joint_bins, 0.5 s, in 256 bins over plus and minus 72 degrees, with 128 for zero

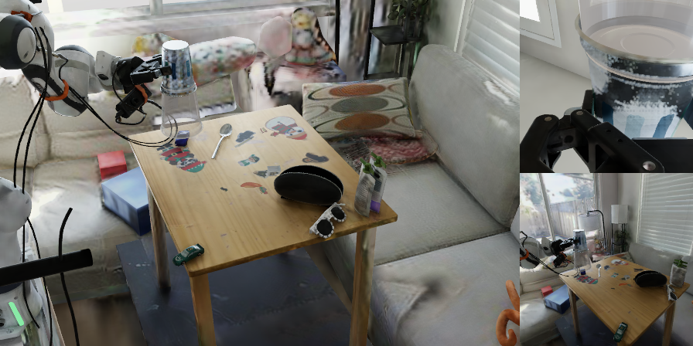R joints 36 8 15 -126 -100 72 132, 530 211 232, 68 -68 28, 70 71 0, 78. Camera 71 -1202 875, 37 75 -56, 90 -44 0

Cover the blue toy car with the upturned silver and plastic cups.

129 128 127 128 128 128 128 225
